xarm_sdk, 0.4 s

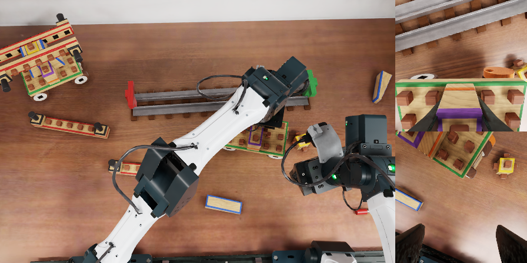R 203 -220 181, 27 23 -93, 32 -94 -14, 77. L 355 -130 124, 20 -11 -97, -23 -97 6, 31. Camera 31 29 898, 35 0 -94, -3 -100 -1
right.set_servo_cartesian([202.9, -220.3, 180.5, -171.5, -19.3, 15.8])
right.set_gripper_position(696)
left.set_servo_cartesian([355.0, -130.1, 123.8, 176.5, -12.5, -12.6])
left.set_gripper_position(280)

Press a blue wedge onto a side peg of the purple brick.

right.set_servo_cartesian([202.9, -220.3, 180.4, -171.5, -19.3, 15.8])
right.set_gripper_position(701)
left.set_servo_cartesian([354.3, -115.7, 99.1, 180.2, -11.5, -11.0])
left.set_gripper_position(0)
